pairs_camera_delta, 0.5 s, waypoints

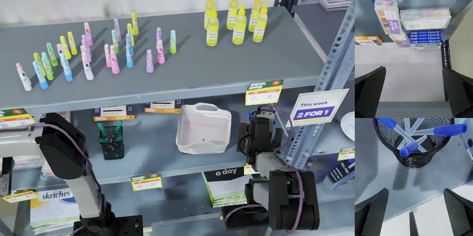R 287 95 1215, 26 -22 94, 96 15 -23, 87. L -497 131 934, -6 28 96, -100 6 -8, 87. Camera 997, 0 -69 -72

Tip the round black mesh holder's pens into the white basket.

R: position x=+7 y=-21 z=+28 rotation rx=+4.1 ry=+1.0 rz=+1.0 | L: position x=+0 y=+0 z=+0
